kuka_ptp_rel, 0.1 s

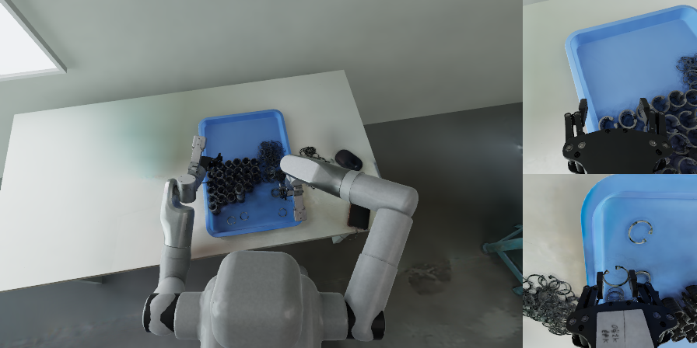R joints 99 23 -122 -85 -14 -40 53, 421 -98 58, 0 -1 -100, -23 97 -1, 34. L joints -13 14 6 -104 -18 62 1, 563 225 118, 80 -12 -59, -14 -99 1, 70. Camera 24 -5 1199, 39 2 -92, 3 -100 -1

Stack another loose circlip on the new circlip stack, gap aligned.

R: PTP_REL {A1 -0.57, A2 -1.26, A3 0.70, A4 1.61, A5 -3.44, A6 -3.43, A7 -2.24}
R: GRIP(27.5)
